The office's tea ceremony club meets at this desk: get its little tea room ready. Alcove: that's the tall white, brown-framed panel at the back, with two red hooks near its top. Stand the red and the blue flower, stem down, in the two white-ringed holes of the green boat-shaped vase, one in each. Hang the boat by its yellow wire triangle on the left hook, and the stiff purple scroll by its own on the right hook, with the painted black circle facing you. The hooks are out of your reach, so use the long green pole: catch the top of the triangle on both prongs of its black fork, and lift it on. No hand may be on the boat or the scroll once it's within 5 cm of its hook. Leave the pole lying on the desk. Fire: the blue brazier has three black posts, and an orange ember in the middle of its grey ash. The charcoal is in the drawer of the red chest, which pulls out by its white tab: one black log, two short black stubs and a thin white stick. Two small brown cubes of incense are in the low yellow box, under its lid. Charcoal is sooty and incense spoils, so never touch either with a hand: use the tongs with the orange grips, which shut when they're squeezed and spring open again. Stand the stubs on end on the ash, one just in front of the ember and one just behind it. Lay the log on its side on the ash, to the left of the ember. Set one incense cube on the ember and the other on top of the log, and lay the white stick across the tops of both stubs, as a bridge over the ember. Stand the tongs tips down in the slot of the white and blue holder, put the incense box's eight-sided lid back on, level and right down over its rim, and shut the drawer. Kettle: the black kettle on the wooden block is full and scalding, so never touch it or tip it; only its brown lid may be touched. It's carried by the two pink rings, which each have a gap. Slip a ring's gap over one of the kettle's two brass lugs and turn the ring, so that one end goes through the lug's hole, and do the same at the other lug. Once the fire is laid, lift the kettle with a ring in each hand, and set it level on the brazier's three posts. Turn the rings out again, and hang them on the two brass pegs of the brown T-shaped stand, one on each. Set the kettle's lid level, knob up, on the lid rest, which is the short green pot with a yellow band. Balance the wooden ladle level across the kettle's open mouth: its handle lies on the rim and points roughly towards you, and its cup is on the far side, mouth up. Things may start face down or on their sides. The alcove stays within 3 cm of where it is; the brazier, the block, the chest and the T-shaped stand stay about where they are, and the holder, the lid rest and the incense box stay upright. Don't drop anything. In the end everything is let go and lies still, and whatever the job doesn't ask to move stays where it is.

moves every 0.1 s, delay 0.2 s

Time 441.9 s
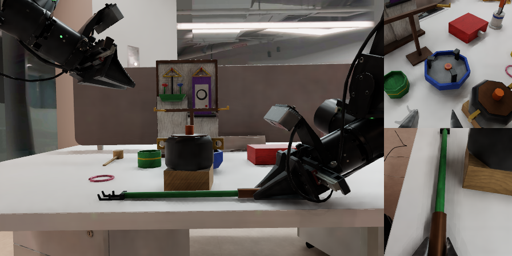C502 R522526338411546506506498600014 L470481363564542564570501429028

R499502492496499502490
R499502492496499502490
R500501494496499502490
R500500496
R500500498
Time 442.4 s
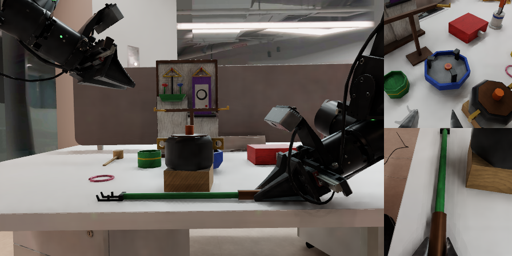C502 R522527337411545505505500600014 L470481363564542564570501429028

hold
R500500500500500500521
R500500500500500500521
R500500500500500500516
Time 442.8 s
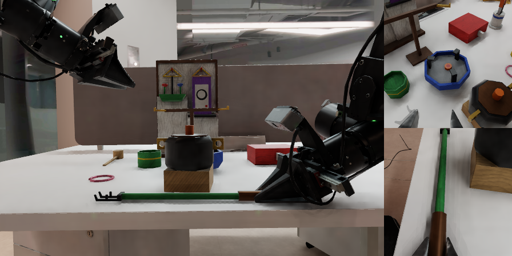C502 R522527336410544504505502600016 L470481363564542564570501429028

hold
hold
hold
hold
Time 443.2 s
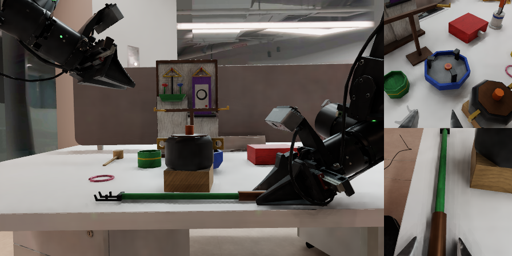C502 R522527336410544504505502600034 L470481363564542564570501429028

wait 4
R513488500
R526475499
R527471509499507499500
R519476516497514497500
R513485524495519496500
R512492529495521495500
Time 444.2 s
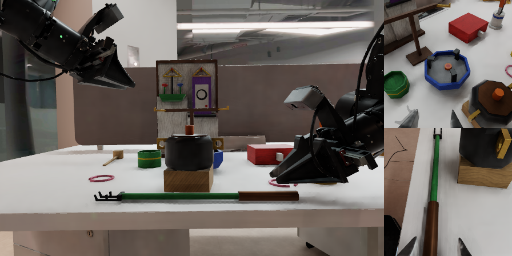C502 R530519338411545509511502599034 L470481363564542564570501429028

R512496531494522495500
R513496532495523494500
R513496532495523494500
R513496533496523495500
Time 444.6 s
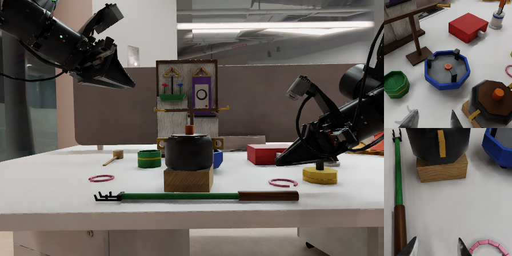C502 R534516348418551527535507593034 L470481363564542564570501429028

R512495533496523495500
R513494533497523495500
R513494533497524495500
R513495533497524495500
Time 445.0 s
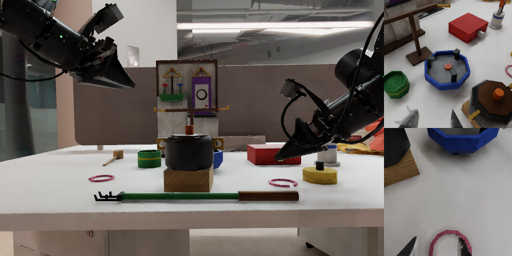C502 R539515358432558544560511580034 L470481363564542564570501429028

R514495533497523495500
R515497533496523495500
R515499531496524495500
R514500530496524495500
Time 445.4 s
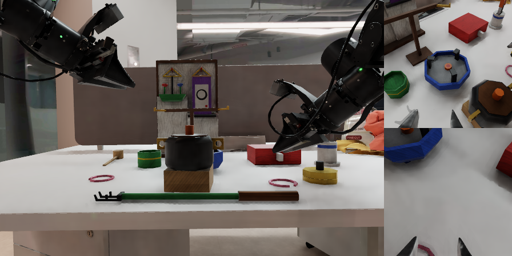C502 R543514370449565557580510560034 L470481363564542564570501429028

R515500530496524495500
R516500530496524495500
R515500527496522495500
R513500523497519496500
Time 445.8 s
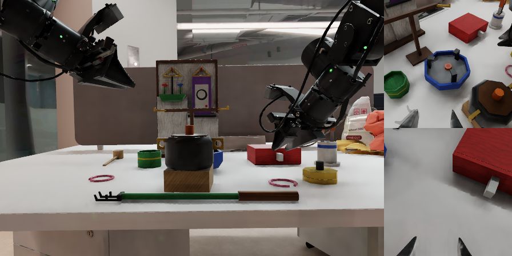C502 R548515380470571564593507535034 L470481363564542564570501429028

R511500518498516496500
R508499511499511497500
R507498510500509498500
R507498511500509498500
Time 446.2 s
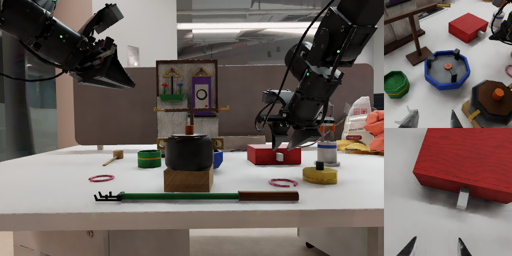C502 R551516388486575564599505516034 L470481363564542564570501429028

R507498511500509497500
R507497510500508497500
R507497510500508497500
R507497510501508498500
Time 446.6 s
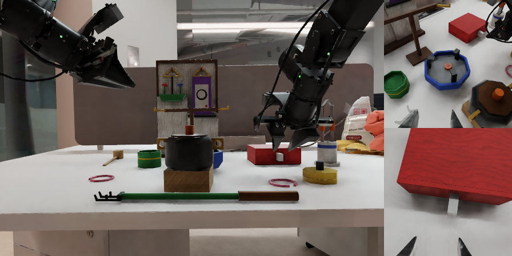C502 R552516390493577564600503507034 L470481363564542564570501429028

R506498509501508498500
R505497506501505498500
R504496504501503498500
R503495504502502498500
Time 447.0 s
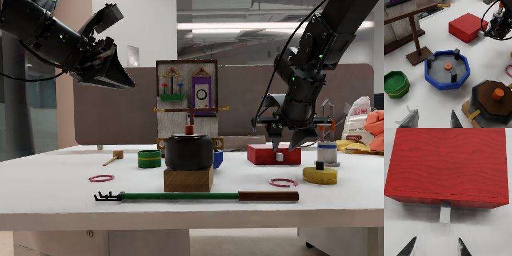C502 R554517393498578563600502501034 L470481363564542564570501429028

R503495504502502498500
R503496503502502498500
R503496503502502498500
R502496503
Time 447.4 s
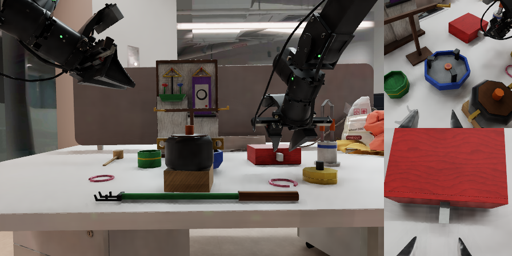C502 R554517393499578563600501500034 L470481363564542564570501429028

R501497503
R501497502
hold
hold
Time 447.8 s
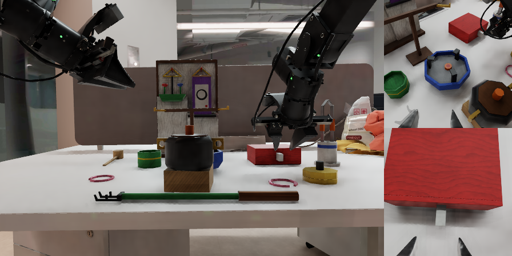C502 R554516394501577563600500499034 L470481363564542564570501429028

hold
R500505505
R500510509
R500513510
R501512508
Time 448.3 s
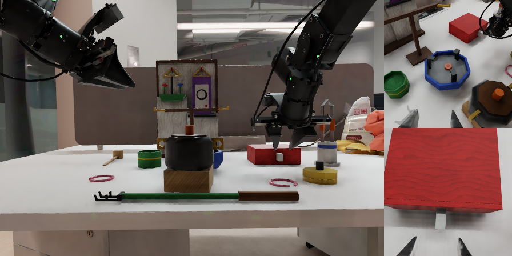C502 R554517395501577564600500499034 L470481363564542564570501429028

R501508507
R501505505
R501505504
R501506505
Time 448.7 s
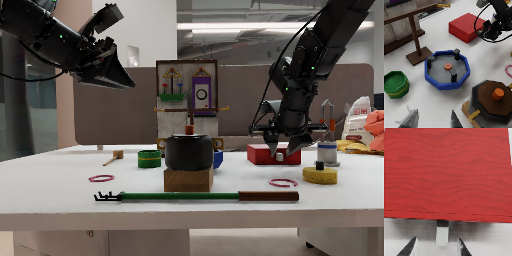C502 R554521398501577564600500498034 L470481363564542564570501429028

R500508505
R500507505
R501504503
R501502501
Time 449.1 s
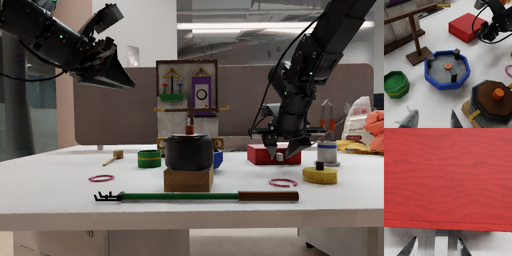C502 R554523399501577564600500498034 L470481363564542564570501429028

hold
hold
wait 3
R499501500500500501494
R499501500500500501494
